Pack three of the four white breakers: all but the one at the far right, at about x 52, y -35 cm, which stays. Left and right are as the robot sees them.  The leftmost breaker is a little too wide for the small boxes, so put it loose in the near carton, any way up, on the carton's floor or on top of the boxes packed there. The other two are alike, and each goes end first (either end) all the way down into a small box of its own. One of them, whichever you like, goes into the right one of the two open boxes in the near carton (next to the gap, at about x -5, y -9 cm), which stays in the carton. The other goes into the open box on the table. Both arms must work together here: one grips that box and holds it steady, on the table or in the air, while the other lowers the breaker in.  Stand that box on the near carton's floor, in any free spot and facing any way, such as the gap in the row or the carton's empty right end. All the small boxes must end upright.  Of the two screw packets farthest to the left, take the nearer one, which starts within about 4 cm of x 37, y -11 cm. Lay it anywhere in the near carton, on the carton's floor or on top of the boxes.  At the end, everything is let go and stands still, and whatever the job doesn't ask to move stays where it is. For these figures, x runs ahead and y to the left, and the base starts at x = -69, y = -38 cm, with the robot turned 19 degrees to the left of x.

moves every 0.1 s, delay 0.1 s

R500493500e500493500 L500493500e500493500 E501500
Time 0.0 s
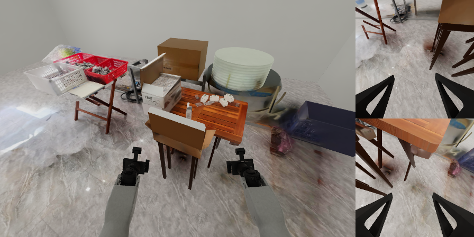C542 R584686363508562578599486501089e577654212 L442685364492562578599515498089e450654213 E500542

R501485500e500486500 L500488499e499486499
R501478501e500480500 L500482499e499480499
R501477500e500478500 L500479499e499477499
R501476500e500477500 L501478499e500477499
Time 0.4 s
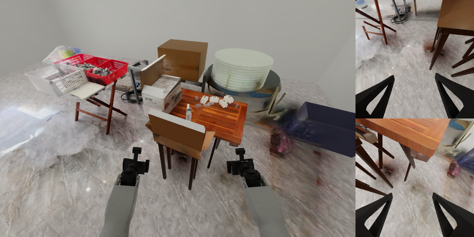C542 R584684363508562578599486502089e578653212 L442683363492562578599515499089e451653212 E500542

R501476500e500477500 L500478499e500477499
R501476501e500477501 L500478499e500477499
R500477501e500477500 L500478499e500477500
R500476500e500477500 L501478499e500477499
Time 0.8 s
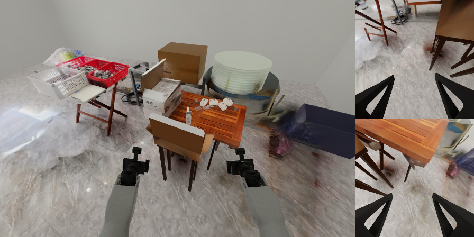C542 R590682364508562578599486502089e584650213 L448681363491562578599515499089e457650213 E500542

R501476500e500477500 L501478500e500477500
R501476500e500477500 L500478500e499477500
R501476501e500477501 L500477499e499477500
R501476501e500477500 L500477499e500477499
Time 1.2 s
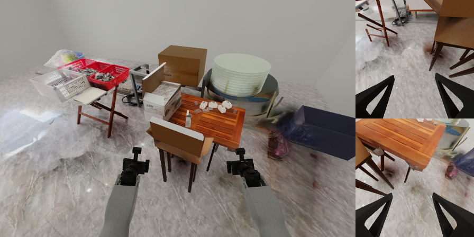C543 R586682358509562578599486501089e578651207 L444681359492562578599515498089e451651208 E500542

R500476501e500476500 L500478499e500477500
R500476500e500476500 L500477500e500477500
R501476500e501477500 L500477500e500477500
R501477500e500477500 L501478500e500477500
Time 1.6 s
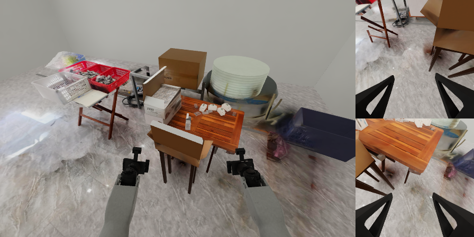C543 R586690362508562578599486501089e579658211 L444689363492562578599515498089e452658212 E500542

R501477500e500477500 L501478499e500477499
R500476500e500477500 L500478499e500477499
R501476500e500477500 L500478499e500477500
R501476501e500477501 L500478500e500477500
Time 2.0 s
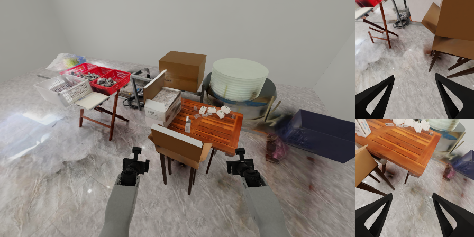C542 R583685362508562578599486501089e575653211 L441684363492562578599515498089e448653212 E500542

R500476501e500477501 L500478500e500477500
R500476501e500477500 L500477500e500477500
R501476500e500477500 L500477499e500477499
R501477500e500476500 L500477499e500476499
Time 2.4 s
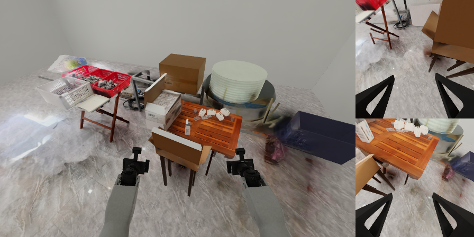C542 R585685365508562578599486502089e579654214 L443684364491562578599515499089e452654213 E500542

R500478500e500477500 L500478500e500477500
R500484500e500484500 L500484500e500484500
R501490500e500491500 L500491500e500491500
R501496500e500497500 L501497500e500497500
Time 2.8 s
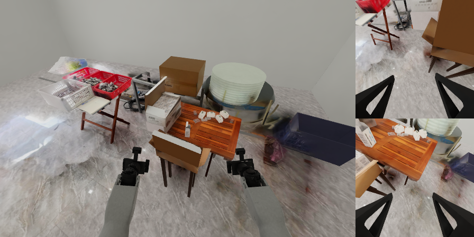C541 R586685366508562578599486501089e580654215 L444684366492562578599515499089e453654215 E500542

R500498500e500498500 Le500498500
Re500499500 Le499499500
R501498500
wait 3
R500497498499498500466 L499498499499501500472
R500495496498496499466 L498496499499502500472
